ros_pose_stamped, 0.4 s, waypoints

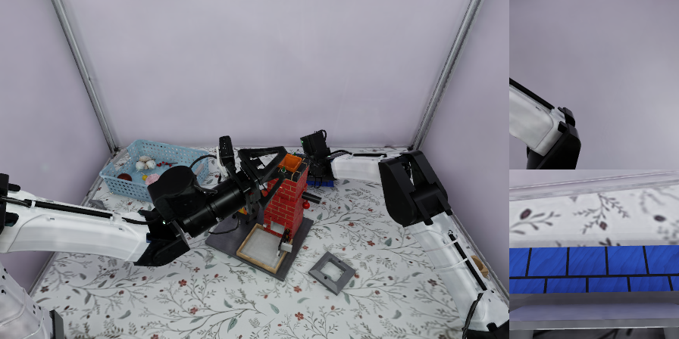R 621 -172 29, 80 -9 -59, -11 -99 1, 91. L 239 -19 332, 50 -83 24, -36 6 93, 90. Camera -184 17 678, 77 1 -64, 1 -100 -1
right_pose: {position: {x: 0.6208, y: -0.1722, z: 0.0288}, orientation: {x: 0.890, y: -0.048, z: 0.453, w: 0.029}}
right_gripper: {position: 0.0913}
left_pose: {position: {x: 0.2389, y: -0.0186, z: 0.3323}, orientation: {x: 0.610, y: 0.078, z: 0.315, w: 0.722}}
left_gripper: {position: 0.0905}

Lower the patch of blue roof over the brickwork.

right_pose: {position: {x: 0.6223, y: -0.1735, z: 0.0304}, orientation: {x: 0.889, y: -0.049, z: 0.455, w: 0.029}}
right_gripper: {position: 0.0900}
left_pose: {position: {x: 0.2389, y: -0.0186, z: 0.3325}, orientation: {x: 0.610, y: 0.079, z: 0.315, w: 0.723}}
left_gripper: {position: 0.0916}
